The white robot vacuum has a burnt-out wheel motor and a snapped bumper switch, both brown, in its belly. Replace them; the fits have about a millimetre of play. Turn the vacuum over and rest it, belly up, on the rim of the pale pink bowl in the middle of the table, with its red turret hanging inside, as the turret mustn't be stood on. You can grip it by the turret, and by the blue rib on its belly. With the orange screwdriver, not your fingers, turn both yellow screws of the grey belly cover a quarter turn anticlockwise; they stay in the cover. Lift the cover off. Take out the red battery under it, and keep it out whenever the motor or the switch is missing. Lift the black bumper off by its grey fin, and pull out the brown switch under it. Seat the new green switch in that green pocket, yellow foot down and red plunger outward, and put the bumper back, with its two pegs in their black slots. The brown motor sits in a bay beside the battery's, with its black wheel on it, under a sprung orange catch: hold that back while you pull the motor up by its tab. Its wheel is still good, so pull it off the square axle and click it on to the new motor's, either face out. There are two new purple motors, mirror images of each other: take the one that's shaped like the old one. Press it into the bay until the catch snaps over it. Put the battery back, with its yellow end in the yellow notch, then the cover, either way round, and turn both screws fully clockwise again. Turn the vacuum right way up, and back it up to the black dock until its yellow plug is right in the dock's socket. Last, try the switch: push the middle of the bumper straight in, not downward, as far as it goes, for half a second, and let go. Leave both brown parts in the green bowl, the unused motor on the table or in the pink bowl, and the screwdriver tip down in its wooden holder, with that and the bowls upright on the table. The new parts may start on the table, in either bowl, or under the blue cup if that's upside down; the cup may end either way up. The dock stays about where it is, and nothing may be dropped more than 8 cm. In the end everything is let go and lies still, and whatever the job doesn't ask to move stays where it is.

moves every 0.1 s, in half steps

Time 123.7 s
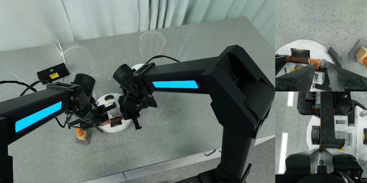C558 R489657318467594489467500595008 L471656312525597507409526468021

R498498499499500502493
R498498501500500500493
R498498499500500500493
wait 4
R500494500
R501488498
R501480498
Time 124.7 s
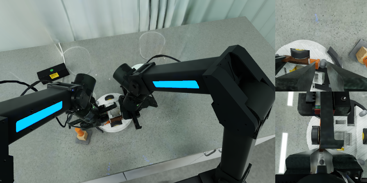C558 R489656318468594490468499595008 L471656312524597507409525468021

R501474498
R501472498
R501470496
R499470498
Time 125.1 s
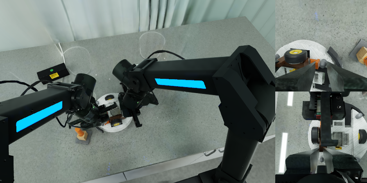C558 R489651318468594490468499595008 L471656312525597507409526468021

R496470499
R498482499
R500492500
hold
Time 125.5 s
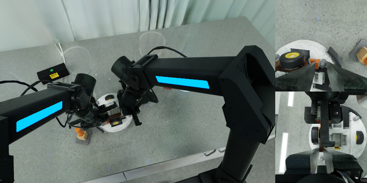C558 R489648318468594489467499594008 L471656312525597507409526468021

hold
hold
hold
R500498500 L499500498500500500513
R502500499 L499500496498500499513
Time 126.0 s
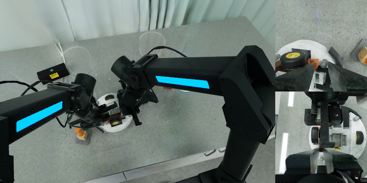C558 R489648318468594489467500594008 L472656312526596508409527468029

R508494502 L490480491498500501509
R514488504 L485462488
R517486505 L466452489
R515486504 L450456486
